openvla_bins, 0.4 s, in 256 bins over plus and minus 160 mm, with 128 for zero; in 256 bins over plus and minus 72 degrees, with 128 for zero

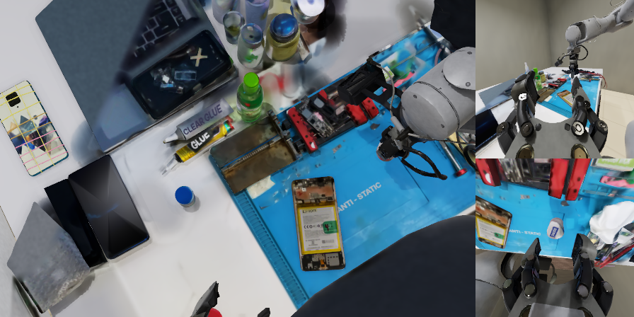R 262 -27 912, 0 21 98, 76 -63 14, 63. L 4 197 756, 42 -88 -20, 90 43 -3, 65. Camera 953, 0 -22 -98

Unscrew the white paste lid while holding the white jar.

127 130 138 128 128 128 131 128 128 128 128 128 128 136
